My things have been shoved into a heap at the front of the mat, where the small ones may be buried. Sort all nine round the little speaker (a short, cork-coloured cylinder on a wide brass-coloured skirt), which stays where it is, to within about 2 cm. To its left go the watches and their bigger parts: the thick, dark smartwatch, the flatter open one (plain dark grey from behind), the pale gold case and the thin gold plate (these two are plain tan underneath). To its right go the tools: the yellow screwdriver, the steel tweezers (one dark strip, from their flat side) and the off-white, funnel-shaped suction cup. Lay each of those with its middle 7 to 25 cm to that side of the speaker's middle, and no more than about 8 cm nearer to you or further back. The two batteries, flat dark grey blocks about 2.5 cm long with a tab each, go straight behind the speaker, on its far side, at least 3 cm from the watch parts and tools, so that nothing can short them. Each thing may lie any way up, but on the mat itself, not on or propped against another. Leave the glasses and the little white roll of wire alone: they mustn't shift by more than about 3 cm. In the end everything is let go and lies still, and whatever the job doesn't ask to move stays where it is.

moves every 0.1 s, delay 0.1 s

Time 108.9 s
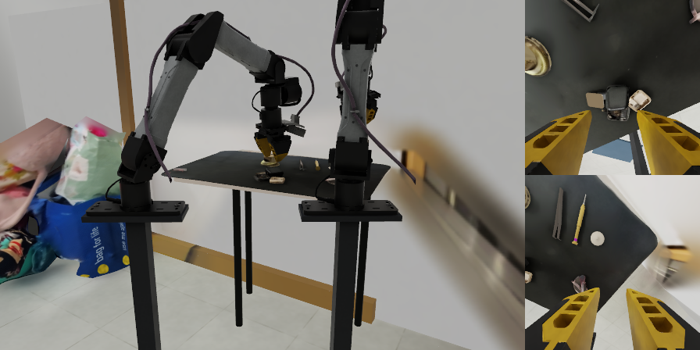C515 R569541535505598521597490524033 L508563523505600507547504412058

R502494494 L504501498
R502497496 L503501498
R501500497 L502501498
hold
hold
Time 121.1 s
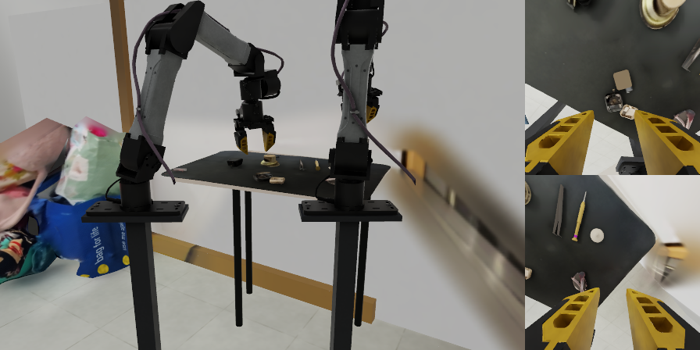C515 R570540533506597522596489524033 L497559523507599508596491528052

L508506490499488499500
L506508494499490500500
L505509495498492501500
L505509495498494501500
L505512495498495502500
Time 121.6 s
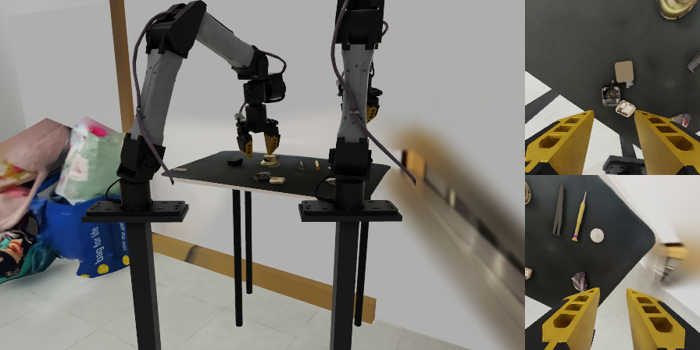C515 R570540533506597522596489524033 L499560519507600507591491540052

L505514495498495502500
L505517495497495503500
L503516495497496503500
L503515497497498503500
L502515497497499503500
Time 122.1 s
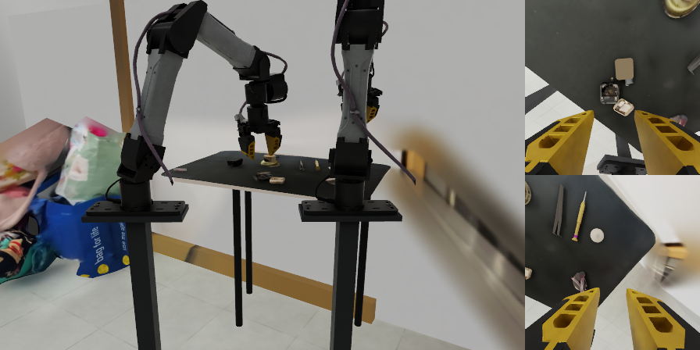C515 R570540533506597522596489524033 L500561518507600507589491545052

L502515497498499503500
L502515497498499503500
L501515497498500503500
L501513498498500503500
L500508499
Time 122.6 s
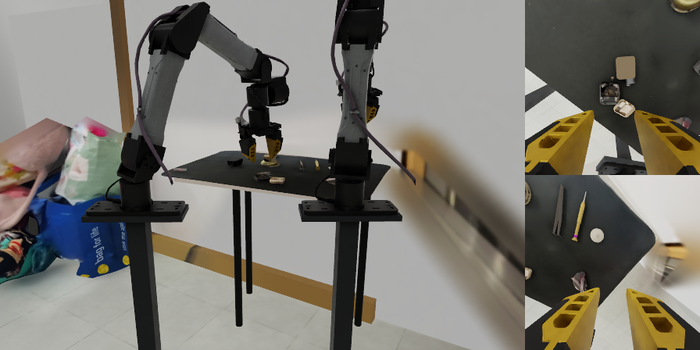C515 R570540533506597522596489524033 L501563518506600506589493545052

L501503500
hold
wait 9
L499506501499502501500
L498513501498504503500
L498519500497505504500
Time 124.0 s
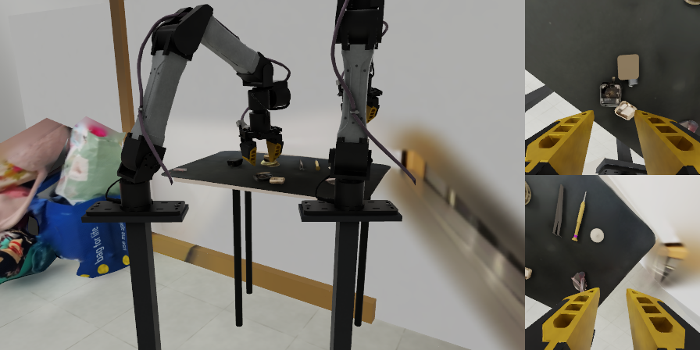C515 R570540533506597522596489524034 L501566517504600504589495545052

L498519500497506504500
L499512501498505502500
L499509502499504501500
L500507502499503501500
L499508501
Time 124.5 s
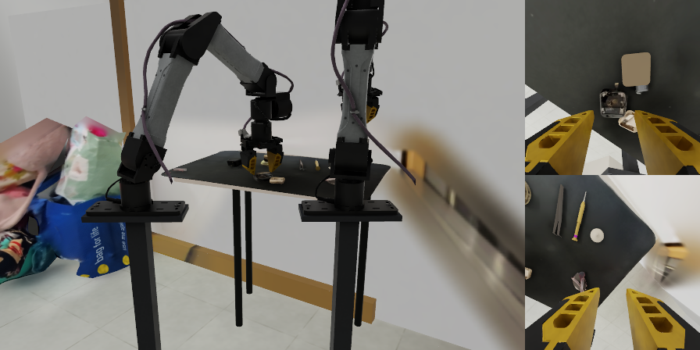C515 R570540533506597522596489524034 L500572517500600500591500543052

L499509501
L499506502
L498507500499502502500
L497509499498502502500
L497508499498502502500
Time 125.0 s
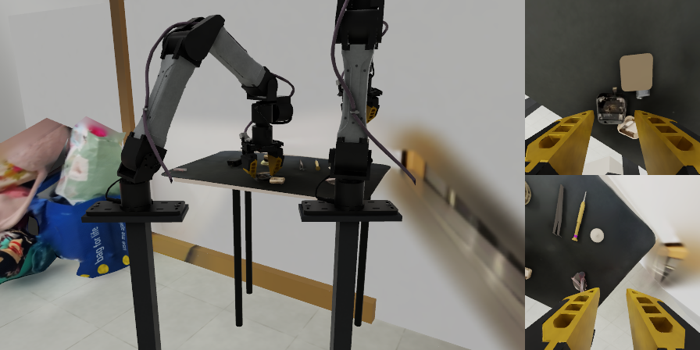C515 R570540533506597522596489524034 L501575517499600500591501542052

L498504500
hold
hold
hold
L499501501500501500495
L499501501500501500495
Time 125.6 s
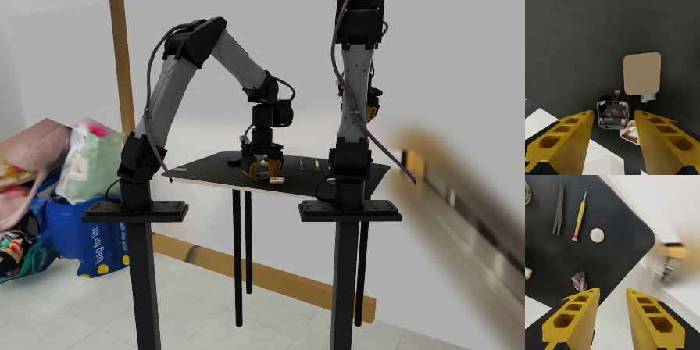C515 R570540533506597522596489524034 L500576517498600498591502542050

L499501501500501500492
L499501501500500500492
L500497501500500500492
L500493500501500499492
L500486501502500498492
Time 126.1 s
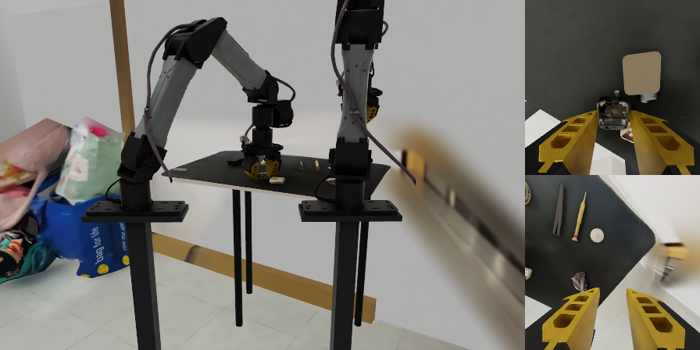C515 R570540533506597522596489524034 L500577517498600498591503540038

L500479501503500497495
L501472501504500496495
L502465502506500494506
L502460502507499493500
L501461501507499493500
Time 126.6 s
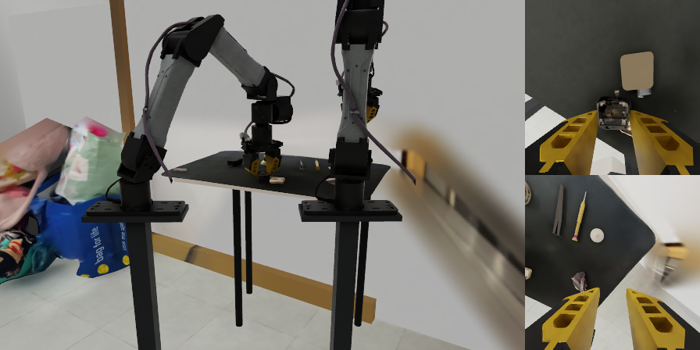C515 R570540533506597522596489524034 L501573517500600501592500540038

L499471500505499495500
L498480498503499497500
L497487497
L497488497
L496488497
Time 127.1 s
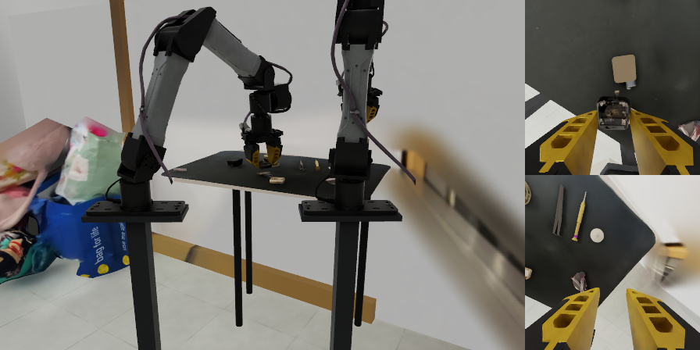C515 R570540533506597522596489524034 L502567518505600505591494540038

L496488497
L497490498
L499493499
L499498499
hold
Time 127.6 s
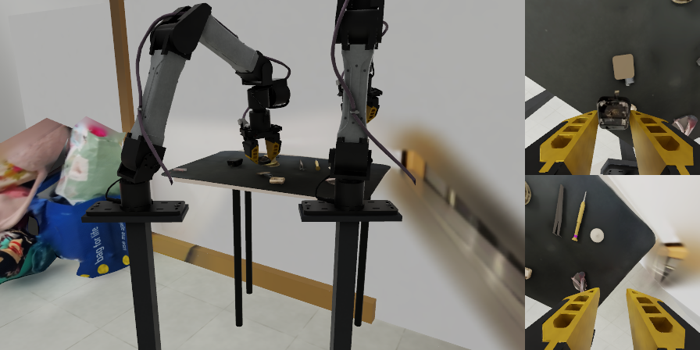C515 R570540533506597522596489524034 L501564517506600506591492540038

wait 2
L496498512501503500500
L492495524504506500500
L489492538506510499500
L489490548508513499500
L491490550508514499500
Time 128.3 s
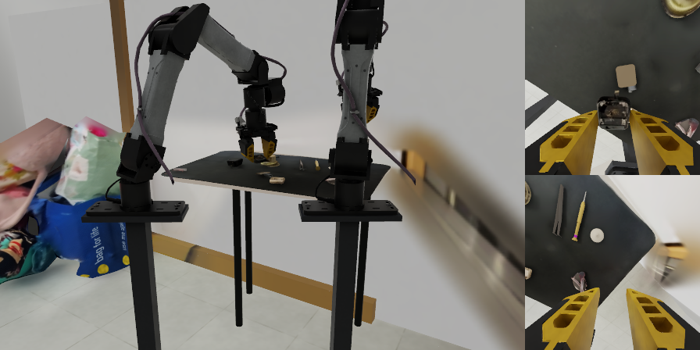C515 R570540533506597522596489524034 L498563522506599508593491536038

L491497549507516501500
L489504548506516503500
L488506548505516503500
L488506549505517503500
L489505550506517503500
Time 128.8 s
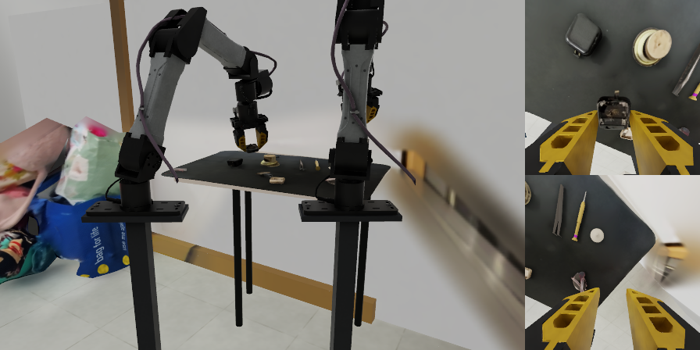C515 R570540533506597522596489524034 L492559540508598516597488522038

L489506549505517503500
L488507549505517503500
L487507550505517503500
L487507549505516503500
L488511548504516503500
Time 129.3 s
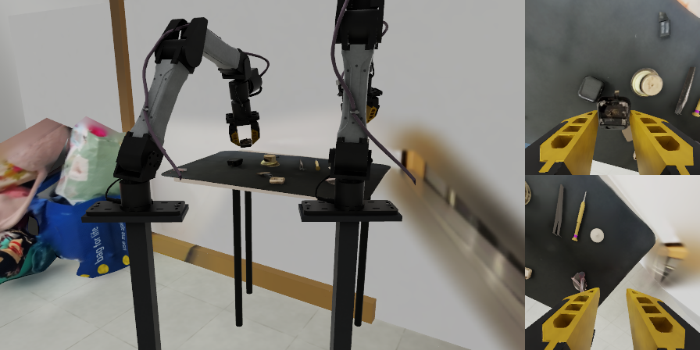C515 R570540533506597522596489524034 L487559558509597522599490505038

L489515547504517504500
L489519545503516503500
L491527535501515503500
L494531525500513503500
L498532517499512502500
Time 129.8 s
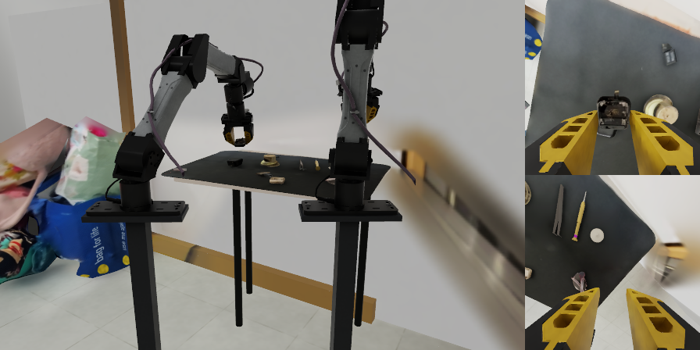C515 R570540533506597522596489524034 L482563573508597525599495489038

L501529515499510501500
L501522515500508500500
L501519514501505499500
L501518513501503499500
L501519511
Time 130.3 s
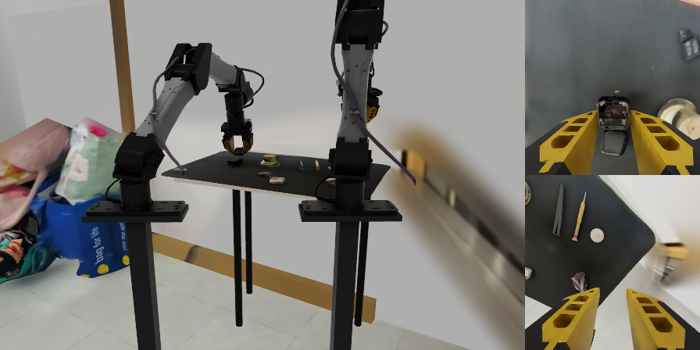C515 R570540533506597522596489524034 L481570575507597523598498481038

L501522509499502499500
L501520509
L500518508
L501514509
L504511508500502498516
